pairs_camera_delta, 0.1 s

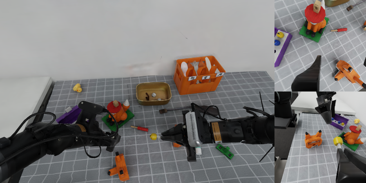R 85 138 471, -89 22 40, 5 -83 56, 3. L -103 140 507, 35 24 91, 89 21 -40, 86. Camera 616, -3 -66 -75

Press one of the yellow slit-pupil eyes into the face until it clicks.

R: position x=+7 y=+12 z=+3 rotation rx=+1.4 ry=+1.7 rz=-1.5 grip=-3 | L: position x=-21 y=+9 z=+17 rotation rx=+7.5 ry=-3.4 rz=+9.2 grip=+8
